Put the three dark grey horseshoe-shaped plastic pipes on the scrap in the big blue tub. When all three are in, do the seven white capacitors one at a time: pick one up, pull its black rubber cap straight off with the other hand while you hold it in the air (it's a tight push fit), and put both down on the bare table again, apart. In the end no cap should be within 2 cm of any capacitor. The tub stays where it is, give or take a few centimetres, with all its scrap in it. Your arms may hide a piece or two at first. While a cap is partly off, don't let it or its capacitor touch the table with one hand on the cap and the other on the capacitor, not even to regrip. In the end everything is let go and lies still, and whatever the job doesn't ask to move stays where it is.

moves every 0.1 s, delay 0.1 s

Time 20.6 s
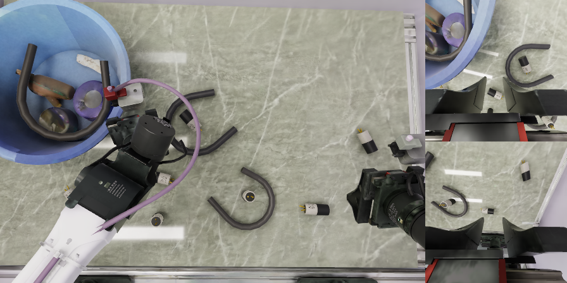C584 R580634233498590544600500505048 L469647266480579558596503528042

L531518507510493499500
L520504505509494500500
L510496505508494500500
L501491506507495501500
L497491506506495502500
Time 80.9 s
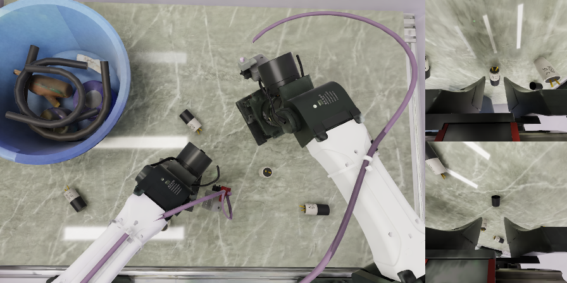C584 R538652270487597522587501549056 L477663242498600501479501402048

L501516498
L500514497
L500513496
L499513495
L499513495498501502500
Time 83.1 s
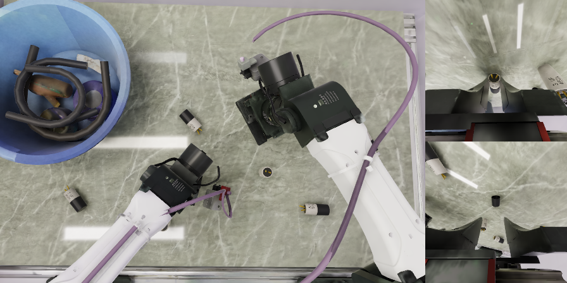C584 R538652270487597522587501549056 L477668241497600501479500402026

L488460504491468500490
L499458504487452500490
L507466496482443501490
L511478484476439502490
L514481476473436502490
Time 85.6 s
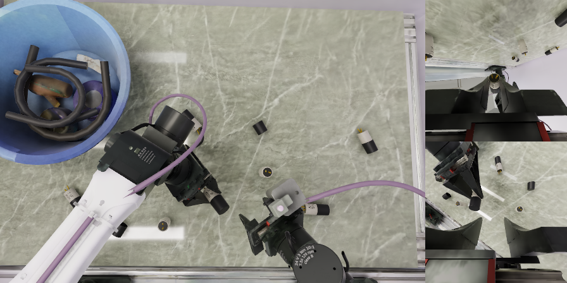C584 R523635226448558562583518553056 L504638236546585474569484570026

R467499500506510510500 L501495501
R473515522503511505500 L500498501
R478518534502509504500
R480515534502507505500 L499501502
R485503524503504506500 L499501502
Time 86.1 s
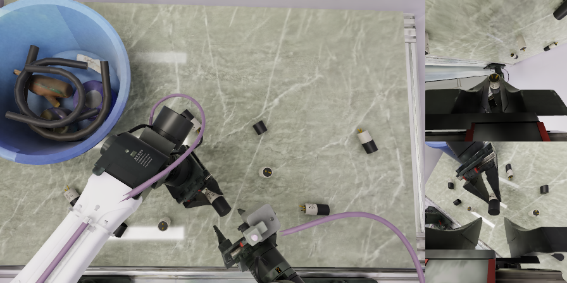C584 R511638224448553567584519550056 L505636235548584474569482570026

R488495515504502507500
R491492509504501507500
R492492507503501506500
R494494506503501505500
R495496506502501504500
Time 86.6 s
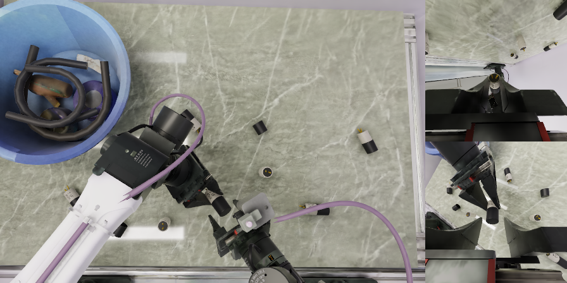C584 R509638228448550569585521548056 L505636235548584474569482570026

R496497505502501503500
R497500504
R499502502
R501504501
R502504500
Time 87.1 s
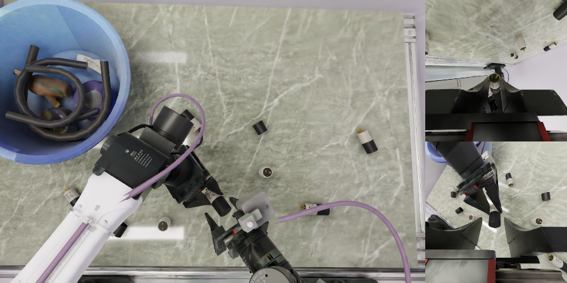C584 R507637229447546571584523549056 L505636235548584474569482570026

R502503500
R502504499
R502504499
R502504499
R502503499
R502503499
R501502499
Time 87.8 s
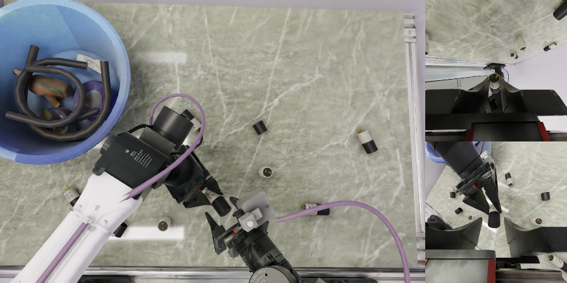C584 R507637229447547571585523548056 L505636235548584474569482570026

R501502499
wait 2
R502503499499498501460
R504505499499497501460
R503504499499497502460
R502501498500497501470
R502500497500497500470
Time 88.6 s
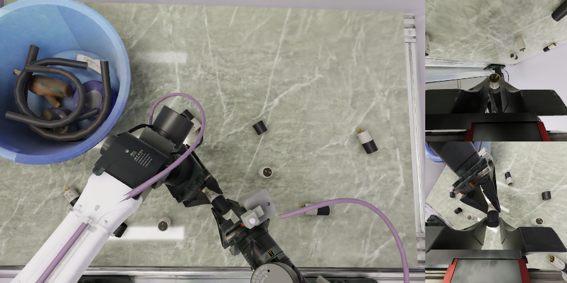C584 R508638230446546571584524548031 L505636236548584475569481570026

R502500497500498500470
R503499496 L500499498
R503499495
R505498493
R506497492
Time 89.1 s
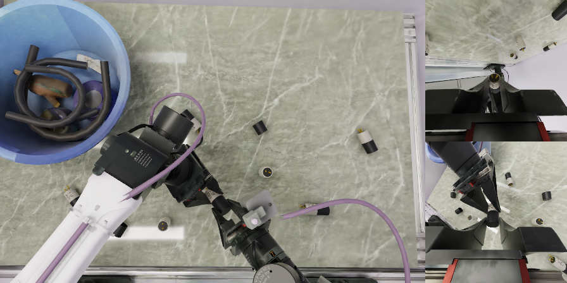C584 R508638230446545571584525548031 L505636236549584475569481570026

R508496490
R509495487499498498490 L498502500
R511495485499498498490 L497503500
R512495484499498498490 L496504501501499503490
R514494482499498497490 L494506502501499504490
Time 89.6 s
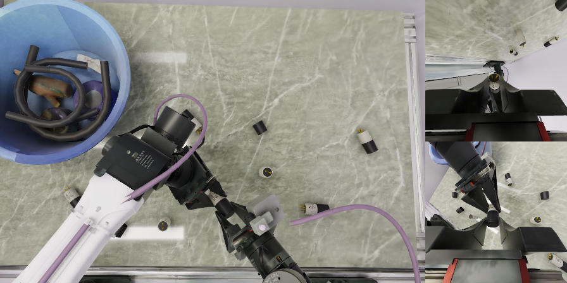C584 R510636228445544571584525549031 L507634234552581472569480569026

R515493480499499497490 L492507505502498505490
R517492479499499497490 L490508507502498506490
R519491478499499497490 L488510511504497506490
R524490475496498493490 L480516520508501510490
R527490472494497490490 L471524529511505513490
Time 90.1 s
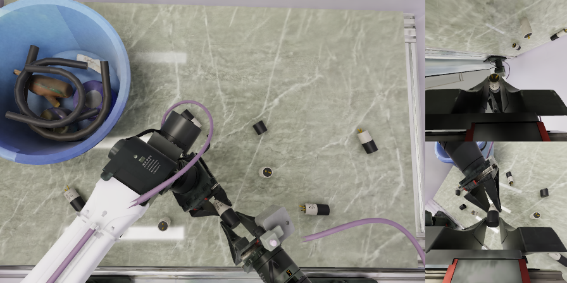C584 R512633223444544570583526550031 L509632230553578467571481568026

R532500471485493478490 L458533533518516519490
R532507474477489469490 L455533523517527520490
R530521478469484461490 L454533508519539523490
R534535477464481456490 L451533500519546525490
R539552474460477453490 L447536497518546525490
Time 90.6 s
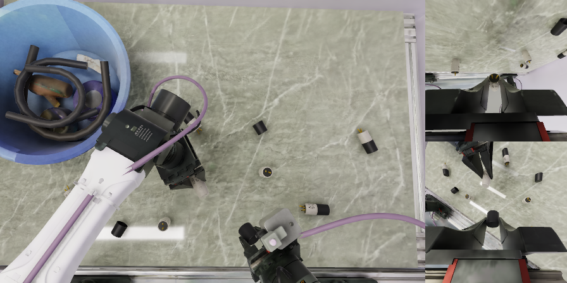C584 R522633216455570555585515551031 L494643243528594480587484548026

R541555471458476453490 L448540496517545524490
R539551474463477460490 L456545493511533517490
R536550478467479466490 L466544496508522509490
R530546482478484479490 L484532504508512502490
R523542488486489490490 L496524508508506498490
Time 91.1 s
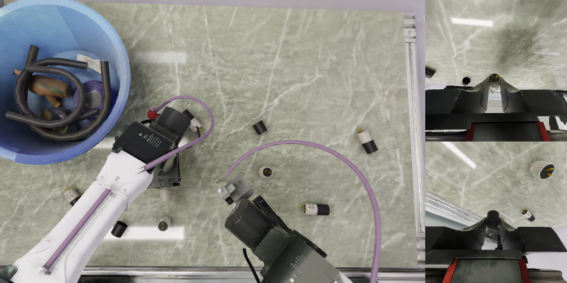C584 R537655210496600508576498564031 L477660240496599485600505507026

R514534491493493497490 L503517510507503496490
R505529496496495500490 L505515506505502496490
R498522499498496502490 L504513502503501497490
R496519500498496502490 L503513500502500497490
R498514498498497502490 L503510498
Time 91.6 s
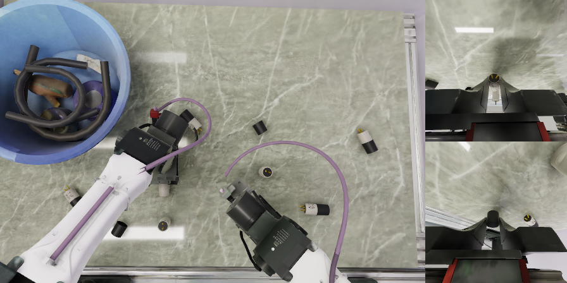C584 R543667208502600501573498569031 L476665242497600491600504503026

R498511498498497501490 L503508498
R499507497497498501490 L503506498
R500504496497498500490 L503505497
R501502495497498500490 L503505496
R502501495496498499490 L502505495
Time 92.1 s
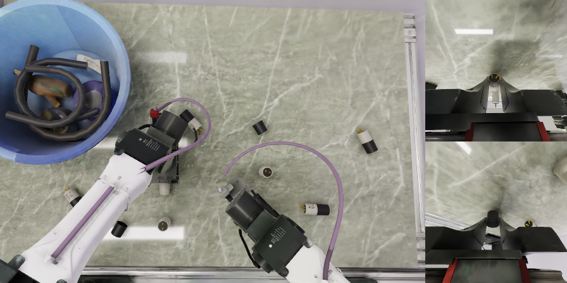C584 R542671209500600502573498569031 L476667243497600493600503503026

R502501494496498499490 L503504496
R502500494496498499490 L503502497
R502500495496498499490 L504500499
R502499496497498499490 L503499499
R502499497 L502499499
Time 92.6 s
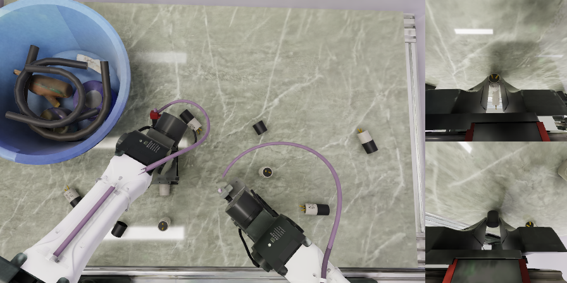C584 R542671208500600500572499570031 L476668242498600493600503503026

R501498498 L501499499
R500498500
R499498501
R498498502
R498499502
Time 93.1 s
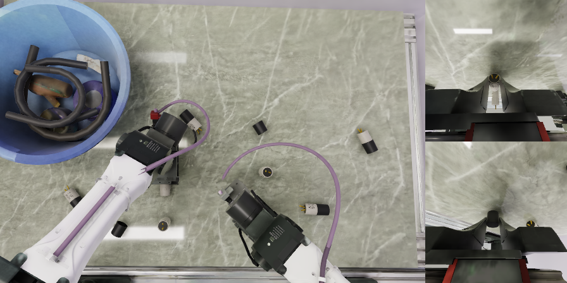C584 R543671207502600498571500571031 L476668242498600492600502503026

R498499502
R497499502
R497499502
R498499502
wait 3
R500500500501500500518 L500499500500500501531
R500500500501500500518 L500499500500500501531
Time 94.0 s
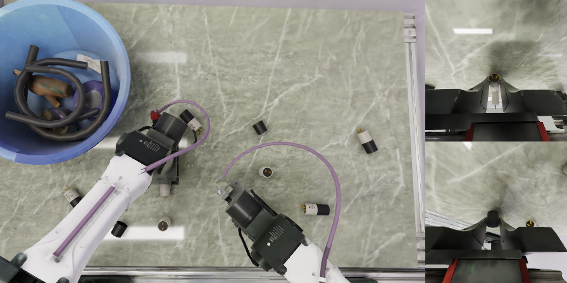C584 R542671207501600498571500571031 L476668242498600492600502503026

R500500500500500500518 L500499500500500501529
hold
R499487500 L500487501
R499474500 L500475501
R512465506501486501500 L501457502
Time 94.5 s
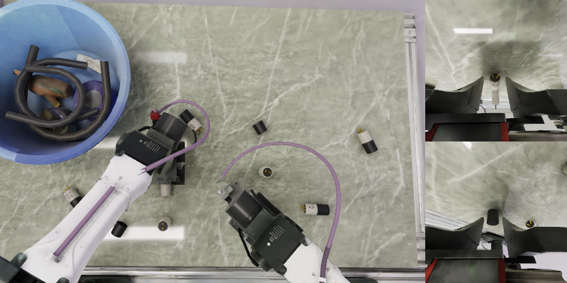C584 R542670207501600498571500571048 L476668241498600491600502503056

R526460511501472502500 L502442504
R547470516501459502500 L501440503
R559482521500452501500 L499446499
R561495521500452500500 L497466494
R560503516498453498500 L496483493497500501500
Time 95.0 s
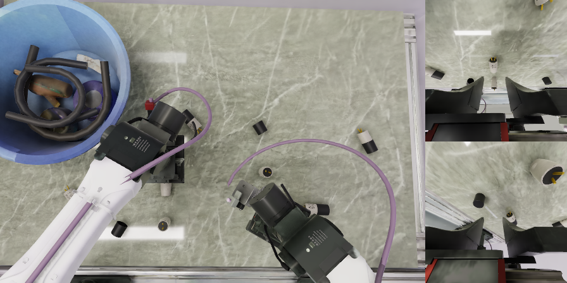C584 R553659215496600502547500588048 L477650244500600495600500503056

R548504512498460498500 L497492494
R539502512499466499500 L499494497
R525501506499476499500 L500495500
R515501500499484499500 L500495501
R507502496499490499500 L500495502
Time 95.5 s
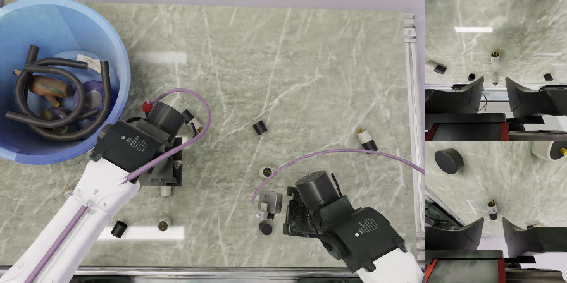C584 R570659223496600501512500599048 L476648242498600491600502503056

R505502494498494499500 L501495502
R505502493498497499500 L501496502
R505502493 L501497502
R505502493
R503501495
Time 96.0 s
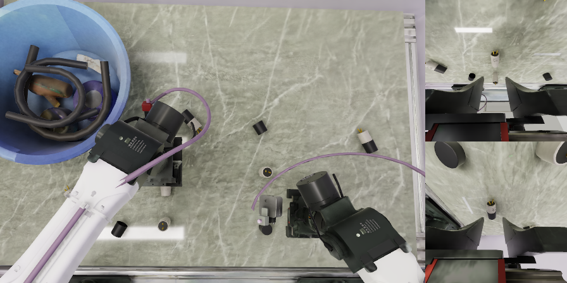C584 R570660223497600500505500600048 L476647242498600492600502503056

R502500497
hold
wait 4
R500507499
R501514499
R501522498
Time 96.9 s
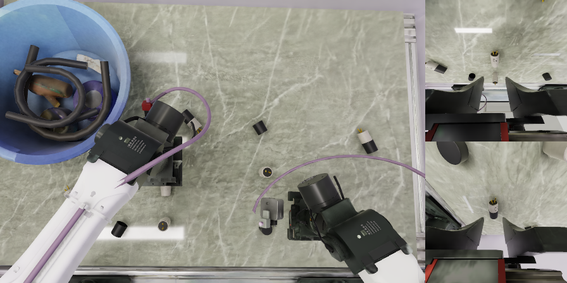C584 R572661221498600498505502600048 L476647242499600492600502503056

R500526502
R498527505503501501500
R496527508503500501500
R495524509503500501500
R495520509
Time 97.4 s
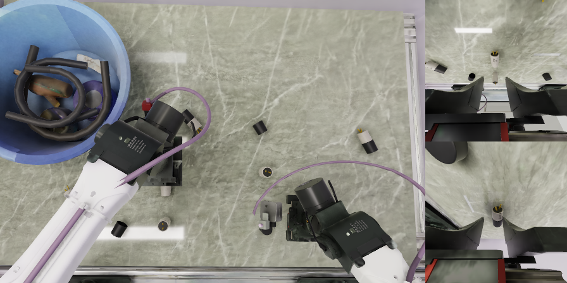C584 R573669219498600497505503600048 L476647242499600492600502503056

R496514506
R496508507
R496505507
R497505505
R497505504
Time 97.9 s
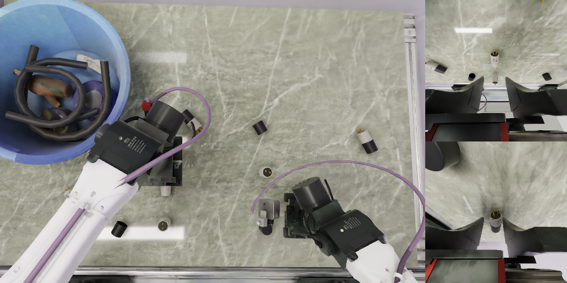C584 R573672220498600499505502600048 L476647242499600492600502503056

R497505504
R498504503
R498502502
R499500501
R499500501
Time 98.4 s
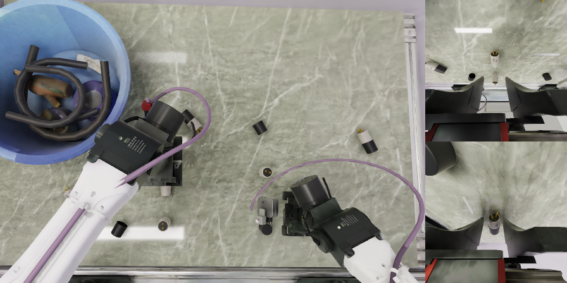C584 R572673221497600499505501600048 L476647242499600492600502503056

hold
hold
hold
R500499500500501500460
R500499500500501500460
R500499500500501500463
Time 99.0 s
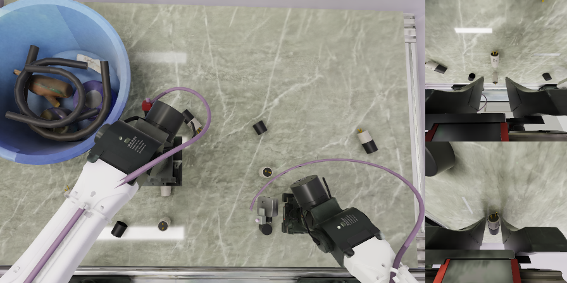C584 R572673221497600499505501600032 L476647242499600492600502503056

R500499499500500500475
R500499499500500500475
R500499500500500500475
R500487500500501500490
R500474500499502500490
R492459501495517500490
R483447505492531501490
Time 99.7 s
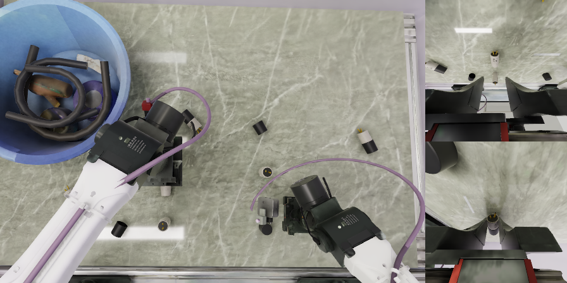C584 R572671220498600497507503600026 L476647242499600492600502503056

R469449506488546501490
R462460498481555501490
R457472491476561500490
R452476489475564500490
R446476492476565500490
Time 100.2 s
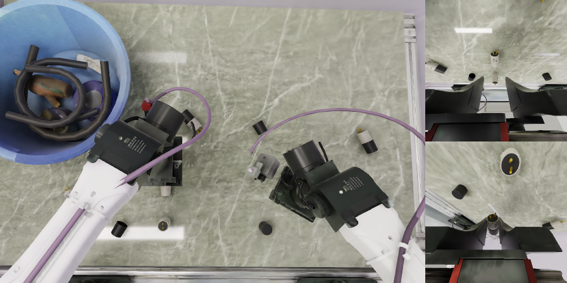C584 R559656226493599489556513581026 L476647242499600492600502503056

R440476494477566501490
R436476496477565501490
R432476497477565502490
R430475500477562502490
R429475503478561502490
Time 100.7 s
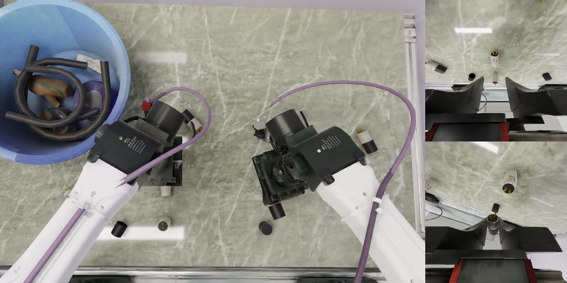C584 R536650227479595478595525516026 L476647242499600492600502503056

R433475504480554502490 L506493496504502501500
R437475506482548502490 L511486493509504501500
R446476507487538503490 L520469490518508500500
R452478509490531504490 L526452487526510499500
R467483507493520504490 L530439488535511495500
